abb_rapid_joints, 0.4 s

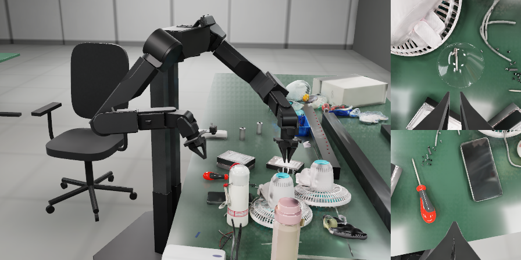R joints 31 29 23 -131 -12 -26 62, 298 -202 142, 46 10 -88, 17 -99 -2, 0. L joints 51 -11 -76 65 52 -6 -69, 585 -10 107, 8 -15 -99, -85 -52 1, 13. Torso joints 11. Base. Camera 982 -1620 828, -43 84 -34, 89 45 0
T_ROB_R: MoveAbsJ [30.5,29.5,22.6,-131.0,-12.4,-25.5,62.2], vmax, fine, tool0;
T_ROB_R: g_MoveTo 0.0;
T_ROB_L: MoveAbsJ [50.9,-10.8,-75.5,64.9,52.4,-5.8,-69.1], vmax, fine, tool0;
T_ROB_L: g_MoveTo 13.3;
Set_torso [11.3];
Set_base [0.0,0.0,0.0];

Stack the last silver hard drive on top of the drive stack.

T_ROB_R: MoveAbsJ [23.0,22.1,26.8,-127.7,-8.8,-25.9,69.0], vmax, fine, tool0;
T_ROB_L: MoveAbsJ [46.9,-17.1,-71.8,72.5,53.6,0.7,-67.3], vmax, fine, tool0;
T_ROB_L: g_MoveTo 13.1;
